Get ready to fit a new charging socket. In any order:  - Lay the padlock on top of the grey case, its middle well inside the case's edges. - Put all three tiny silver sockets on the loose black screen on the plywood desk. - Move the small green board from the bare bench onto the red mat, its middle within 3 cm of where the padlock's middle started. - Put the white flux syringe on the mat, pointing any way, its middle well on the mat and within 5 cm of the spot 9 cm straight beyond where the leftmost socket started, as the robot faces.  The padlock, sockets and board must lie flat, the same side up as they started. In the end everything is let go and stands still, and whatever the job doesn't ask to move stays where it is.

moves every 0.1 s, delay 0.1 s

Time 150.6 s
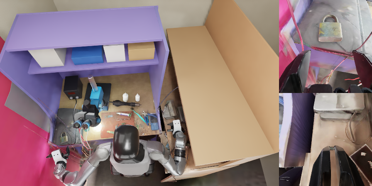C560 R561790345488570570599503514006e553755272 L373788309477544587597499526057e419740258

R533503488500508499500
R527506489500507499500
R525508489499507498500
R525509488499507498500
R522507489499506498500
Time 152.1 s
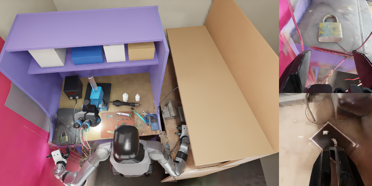C560 R576799340501569572600503496006e551757271 L373788309477544587597499526057e419740258

R506501494
R506500495
R505500495
R506501494
R506501494
R505501494
R506501494
R506500495
R505500495
R506501494
R508502492
R510503491
R510503491
R509501492
R508500493499501498514
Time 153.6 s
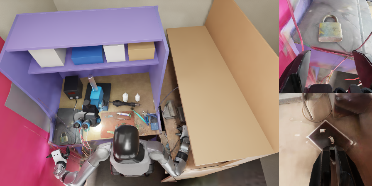C560 R577799340502569573600503495006e551757271 L373788309477544587597499526057e419740258

R507500494499501498509
R507500494
R507500494
R507500494
R506500494
R503489495497499499500
R501477496497497499500
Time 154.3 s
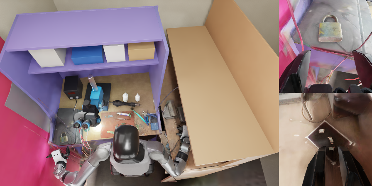C560 R578799340502569573600502496015e551756271 L373788309477544587597499526057e419740258

R487476502497495499500
R475482508497494499500
R473489509497494499500
R470494508496494499500
R468495510497493499500
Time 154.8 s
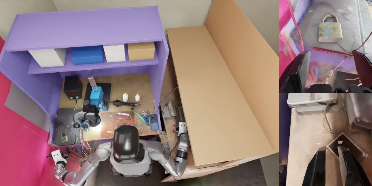C560 R569791343495571571600502505015e553755271 L373788309477544587597499526057e419740258

R465496512496493499500
R465497511496493499500
R464498510496493499500
R464500509495493499500
R463501508497493500500
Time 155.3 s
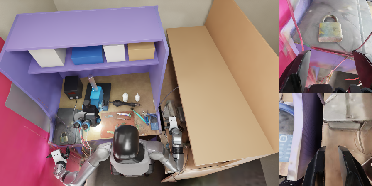C560 R552788350488572569599501516015e552758278 L373788309477544587597499526057e419740258

R463502507500492500500
R463503506502492500500
R462502507505491500513
R462503506508491501513
R463503506510491501508
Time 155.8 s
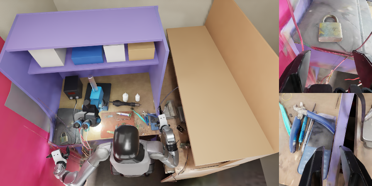C560 R534788354477568569596503529023e549763283 L373788309477544587597499526057e419740258

R462503505510492502500
R460503504509492503500
R460504503508492503500
R462508495502495501500
R462512488495498500500
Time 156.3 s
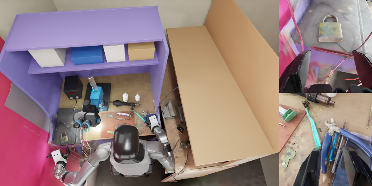C560 R516788357465556575591503541028e544766282 L373788309477544587597499526057e419740258

R463512484492499499500e484509506
R477509487493499498500e492504504
R481511485493499499500
R482511484492500500500
R481511484492500500500
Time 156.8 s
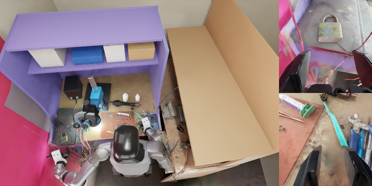C560 R504791352465562571591505541028e538769283 L373788309477544587597499526057e419740258

R485510485493499499500
R489508489495499499500
R492508492496499500500
R494509494496499500500
R495511494496500500500
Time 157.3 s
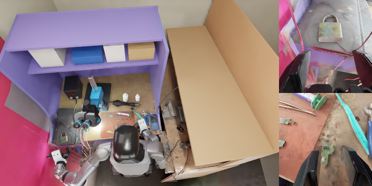C560 R499794349466567566591507540028e533771283 L373788309477544587597499526057e419740258

R495511494496500499500
R495509494496500500500
R497510495497499500500
R498511496e506498498
R499508497
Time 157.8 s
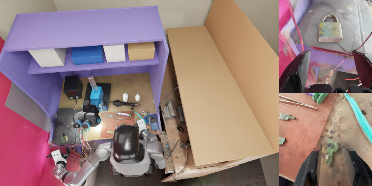C560 R498797348466569564592508539028e532771283 L373788309477544587597499526057e419740258

R498506496
R497503496
R497503496
R498503495
R498503495
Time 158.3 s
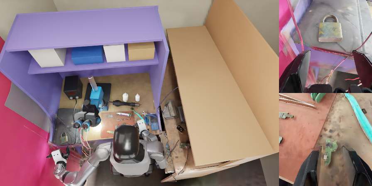C560 R498798348466569564591508540028e534770283 L373788309477544587597499526057e419740258

R498503495
R498503496
R498503496
R498502497
R498502497
R498502497
R498502497
R499503497
R499502497
R499502497
R499502498
R499502498
R499501498
hold
R500501498
R500501498
R500501498
R500501498
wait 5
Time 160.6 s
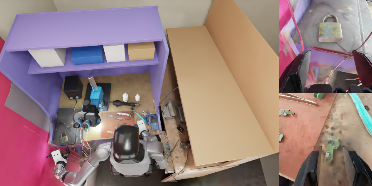C560 R498799347466570563591509540028e534770283 L373788309477544587597499526057e419740258

hold
R500503500
R501506501
R502509501
R501509500
R501507500
R501505500
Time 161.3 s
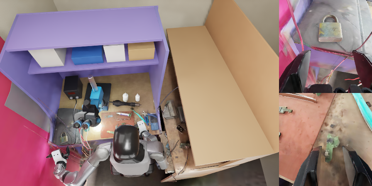C560 R498801347465569563591509540028e535770282 L373788309477544587597499526057e419740258

R501504501
R501503500
R501503499499500499485
R501503499499500498485
R501503499499500499491
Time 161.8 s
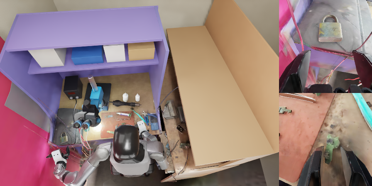C560 R498801347465569564591509540019e535770282 L373788309477544587597499526057e419740258

R501503499
R501503499
R501503499
R501499499499500499507
R501495499
R501489499
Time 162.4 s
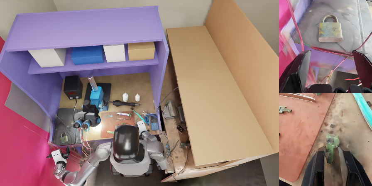C560 R498801347465569563591509540017e535770282 L373788309477544587597499526057e419740258

R501483501
R501488501
R501495500
hold
hold
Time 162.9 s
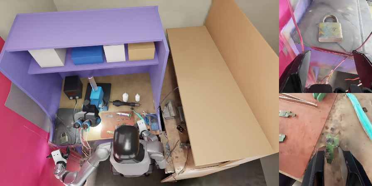C560 R498797347466570563591509540017e533771284 L373788309477544587597499526057e419740258

hold
R489499502501496500500
R478499503501492500500
R466500502501487500500
R462502501500485500500
R471503500500488499500
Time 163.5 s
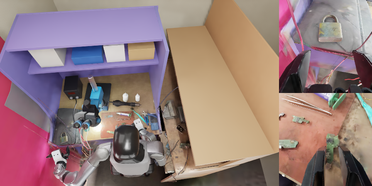C560 R490796348459568561586509549017e532772288 L373788309477544587597499526057e419740258

R469504500499487500500
R465503501500486500500
R466503501500486500500
R465503501500486500500
R463502502501485500500
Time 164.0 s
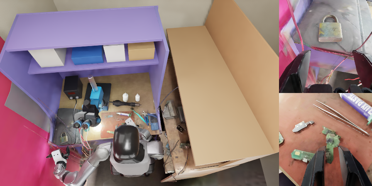C560 R475796349446567551574509567017e528772298 L373788309477544587597499526057e419740258

R466502502501486500500
R466503501500486500500
R462502503500485500500
R466501503500487500500
R466503503500487500500
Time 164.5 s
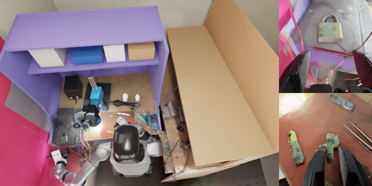C560 R459795349435566538557509582017e522770309 L373788309477544587597499526057e419740258

R466502503501487501500
R468501504501487501500
R474502504501491500500
R478502504501493500500
R482502504501495500500
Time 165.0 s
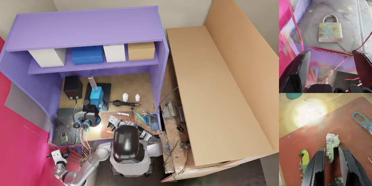C560 R445796350428565526541509591017e515766317 L373788309477544587597499526057e419740258

R486501504501496500500
R488500504
R492499504
R494501504
R494502504
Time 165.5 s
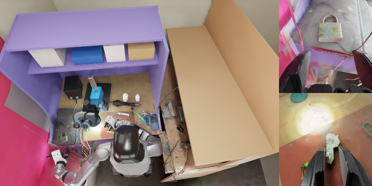C560 R440797350427565522537510592017e510764319 L373788309477544587597499526057e419740258

R493503504
R493503504502499500500
R495502503
R497500503
R498498503
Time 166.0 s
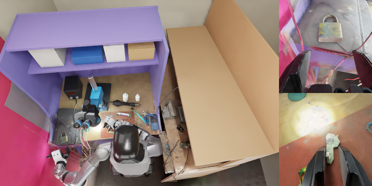C560 R438800350428565522537509593016e509763319 L373788309477544587597499526057e419740258

R498497503
R498497503
R498497503
R498497502
R498497502
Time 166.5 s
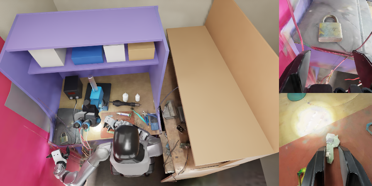C560 R438800350427565522536509593016e509763319 L373788309477544587597499526057e419740258

R498497502
R499498502
R499498502
R499497502
R499498502
R499498502
R499497502
R499497502
R499498502500500501514
R499498502500500501510
R499498502501500501505
R500498503
R500498503
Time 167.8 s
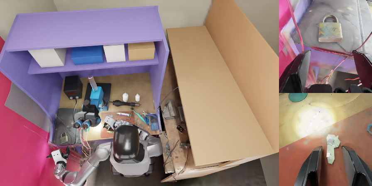C560 R437800350427565522536509593027e509763319 L373788309477544587597499526057e419740258

R500498502
R503491500502500499500
R507483498504500499500
R514480495505500498500
R518481493504500499500
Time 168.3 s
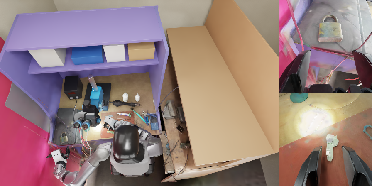C560 R439797350428565523536506593027e510764319 L373788309477544587597499526057e419740258

R515486494503500499500
R509489496
R506492497502500500500
R506495499
R504496500
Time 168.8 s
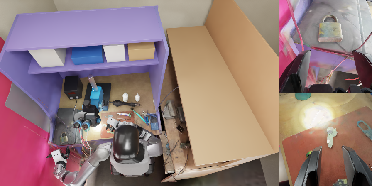C560 R445792347429565526535502594027e515765318 L373788309477544587597499526057e419740258

R501498500
hold
hold
R500499502
R501499502
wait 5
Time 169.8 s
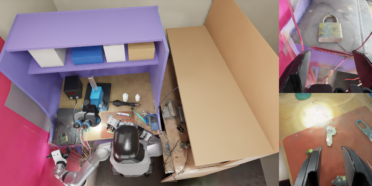C560 R445792347429565526535501594027e515765318 L373788309477544587597499526057e419740258

hold
hold
hold
hold
hold
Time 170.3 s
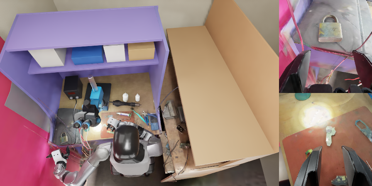C560 R445792347429565526536501593027e516765318 L373788309477544587597499526057e419740258

hold
hold
hold
hold
hold
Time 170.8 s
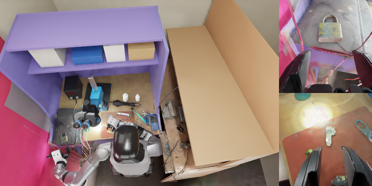C560 R445792348429565526536501593027e516765318 L373788309477544587597499526057e419740258

hold
hold
